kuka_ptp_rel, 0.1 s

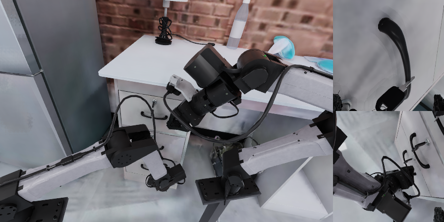R joints 65 49 60 -65 11 13, 118 -125 -64, 40 44 -81, 74 -67 1, 72. L joints -75 168 97 -5 -50 42, 243 -98 -508, 77 5 -63, -60 38 -70, 66. Camera -244 4 248, 78 -20 -60, -19 -98 9

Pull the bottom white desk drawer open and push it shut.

R: GRIP(72.1)
L: PTP_REL {A1 -0.93, A2 -0.68, A3 -1.37, A4 0.03, A5 -0.10, A6 -1.36}
L: GRIP(78.4)
